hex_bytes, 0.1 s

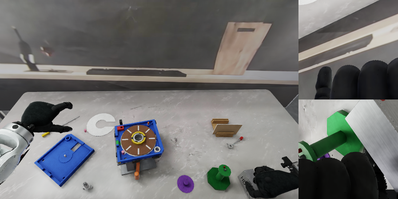R 402 652 222, 1 98 21, 99 -3 12, 36, tips -3 -124 188, 9 -167 193, 2 -129 114, 45 -151 89, 21 -128 75. L -322 486 391, 36 85 38, -16 -34 92, 69, tips -52 114 210, -45 193 197, -16 130 115, -2 131 104, 11 127 97. Camera 711, 0 70 72, 100 -1 0

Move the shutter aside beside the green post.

8018037FA8008008009707EA8138077F07DB815800800800800800800800800800800800800800800800461800800800800800800800800800800800800800800800
